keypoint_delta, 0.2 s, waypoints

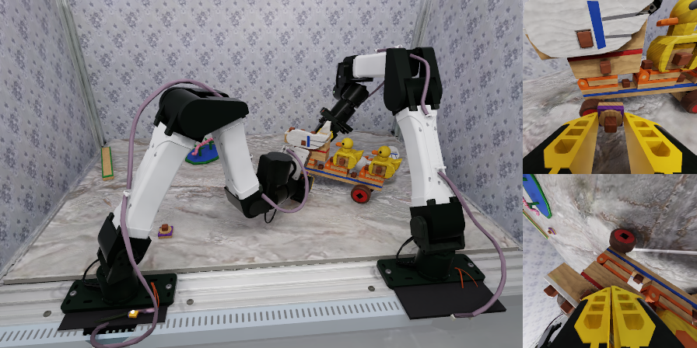R 163 385 852, -61 76 -23, 79 56 -25, 0. L 109 452 770, 51 19 84, 85 8 -53, 30. Camera 510, 0 50 87, 100 0 0

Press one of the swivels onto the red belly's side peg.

R500500500500500500500500500 L511476508471447524521455490
